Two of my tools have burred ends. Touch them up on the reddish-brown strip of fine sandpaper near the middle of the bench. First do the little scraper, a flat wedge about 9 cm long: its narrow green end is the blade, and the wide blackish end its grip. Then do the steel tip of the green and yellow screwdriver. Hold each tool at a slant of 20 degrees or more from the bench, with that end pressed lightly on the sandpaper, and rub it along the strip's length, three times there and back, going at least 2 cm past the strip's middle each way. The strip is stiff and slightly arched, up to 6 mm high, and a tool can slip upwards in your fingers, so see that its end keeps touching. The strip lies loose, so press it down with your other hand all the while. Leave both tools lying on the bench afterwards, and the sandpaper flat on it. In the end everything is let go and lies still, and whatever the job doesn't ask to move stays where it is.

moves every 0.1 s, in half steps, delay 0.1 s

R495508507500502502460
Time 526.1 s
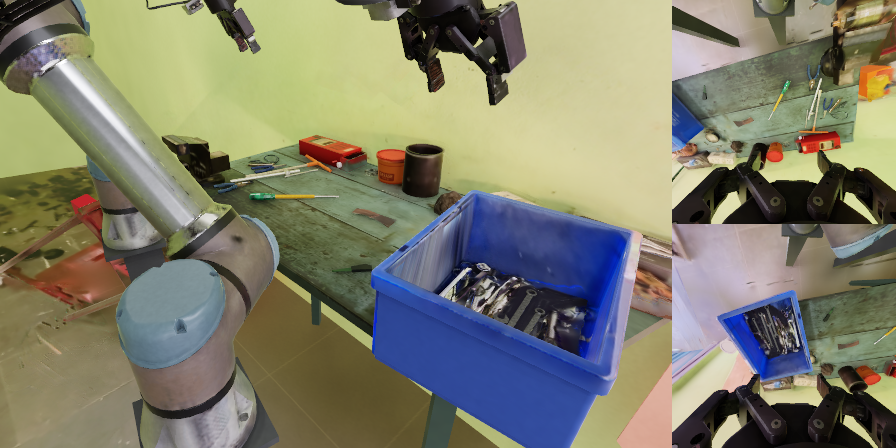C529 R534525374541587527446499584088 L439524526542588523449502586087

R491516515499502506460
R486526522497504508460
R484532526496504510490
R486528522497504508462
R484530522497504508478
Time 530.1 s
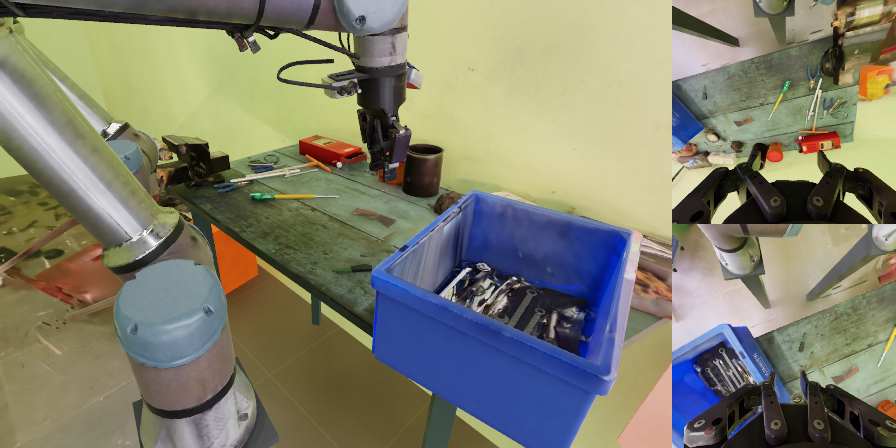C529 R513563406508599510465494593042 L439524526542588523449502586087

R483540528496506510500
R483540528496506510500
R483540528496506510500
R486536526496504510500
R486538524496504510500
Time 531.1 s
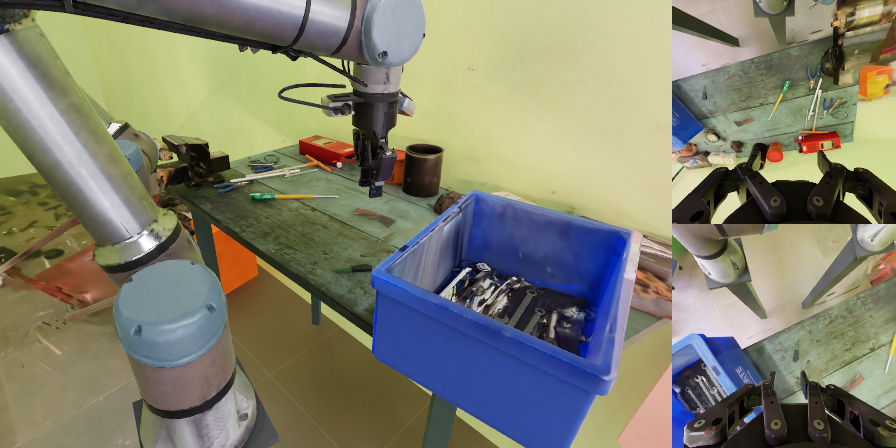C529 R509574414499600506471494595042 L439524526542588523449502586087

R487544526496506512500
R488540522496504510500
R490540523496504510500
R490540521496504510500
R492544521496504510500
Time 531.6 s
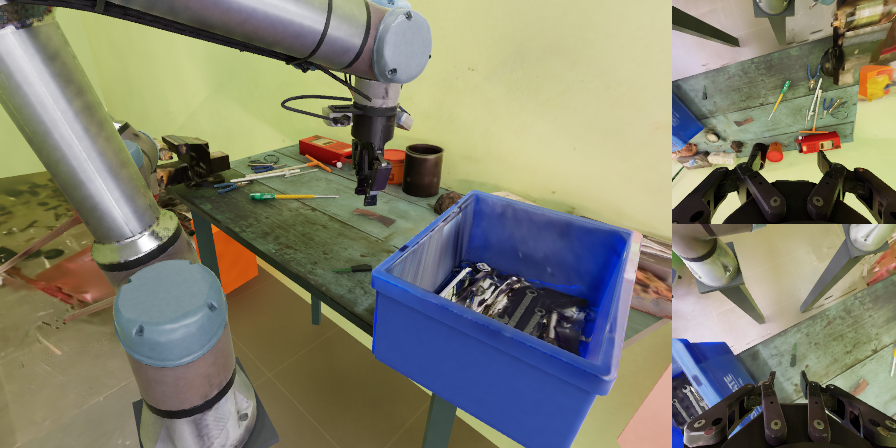C529 R507580417494600504473495596042 L439524526542588523449502586087

R492544521496506510500
R492546521496506510500
R492546521496506510500
R492546521496506512500
R495544519498504510500
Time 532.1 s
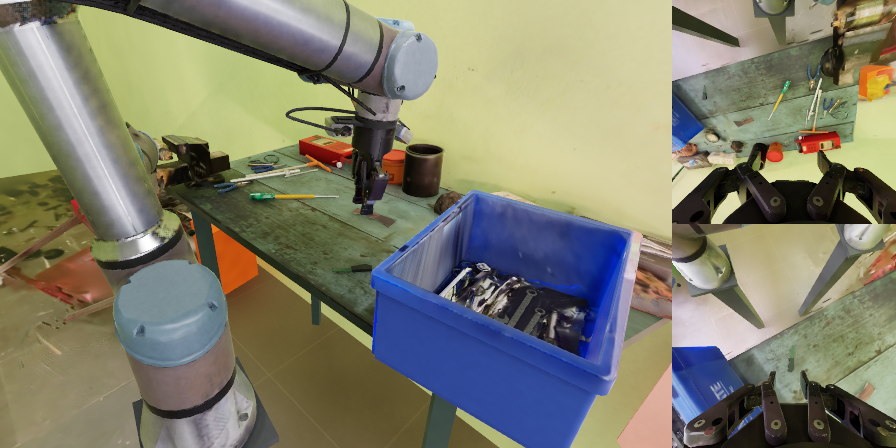C529 R506587420489599502476495597042 L439524526542588523449502586087

R497544518498504510500
R499544518498504510500
R499546516496506510500
R499548516496506510500
R499548516496506510500
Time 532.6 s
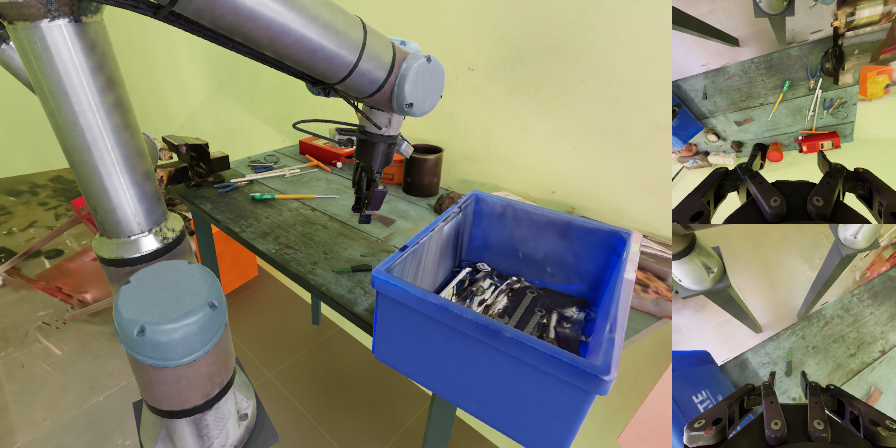C529 R506593423484599501479495598042 L439524526542588523449502586087

R501548516496506510500
R501548516496506510500
R502544514496504510500
R504542515496504510500
R506542513496504510500
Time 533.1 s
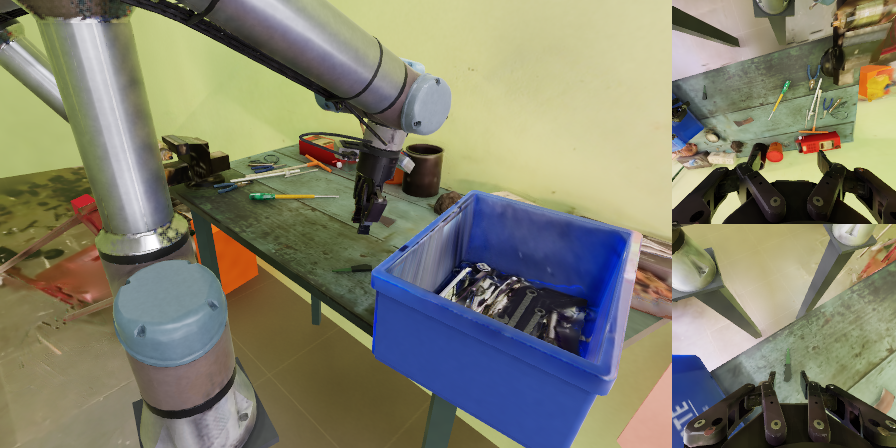C529 R506600425479598500482496598042 L439524526542588523449502586087

R508544512496506510500
R508546512496506510500
R510548512496506510500
R511548510498506510500
R511546510498506510500
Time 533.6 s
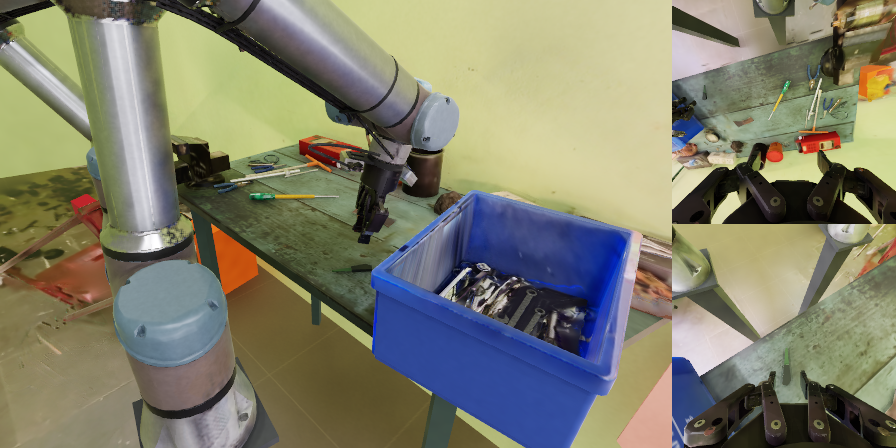C529 R507607427474597498485498599042 L439524526542588523449502586087

R511544510498506510500
R511540508497504508500
R511538506497504508500
R511534506497504508500
R512532504497504508500
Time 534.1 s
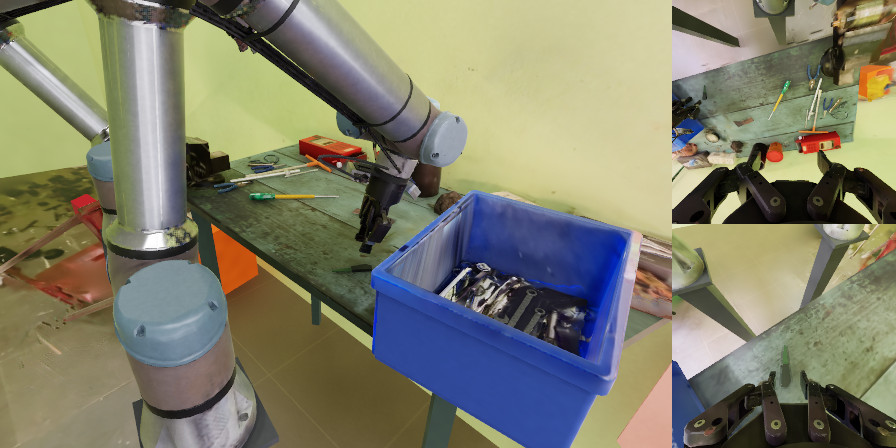C529 R508613428470595498487498599042 L439524526542588523449502586087

R512528504499504506500
R510526504499504506500
R510524504
R510522504
R508520503499502504500
